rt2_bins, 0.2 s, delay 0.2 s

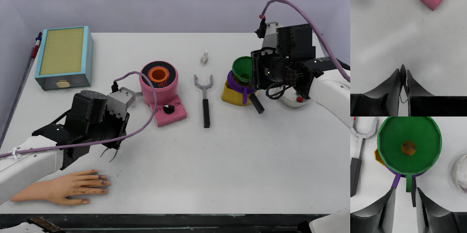R 419 -224 160, 70 13 -70, 21 -98 3, 25. L 290 161 75, 58 -36 -73, -50 -86 3, 8. Camera -35 16 727, 51 -1 -86, -1 -100 1

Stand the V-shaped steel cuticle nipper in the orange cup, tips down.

0 117 140 132 121 114 141 167 127 122 128 121 143 136 255
